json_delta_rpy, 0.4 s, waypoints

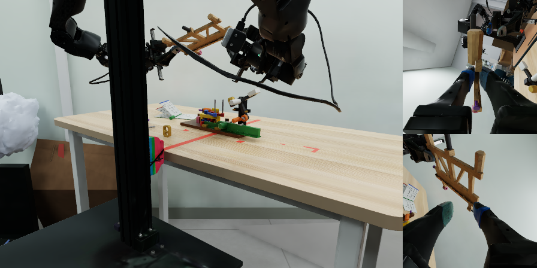R 248 -121 284, 31 89 33, 21 -41 89, 28. L 239 68 277, 18 -93 34, -13 -36 -92, 7. Camera -400 -547 230, 75 61 -25, 63 -77 0

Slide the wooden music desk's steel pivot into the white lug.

{"right": {"position": {"x": -30.7, "y": 0.4, "z": 23.8}, "rotation": {"roll": 0.1, "pitch": -1.8, "yaw": 4.5}}, "left": {"position": {"x": -0.2, "y": 0.0, "z": -0.2}, "grip": 0.00}}
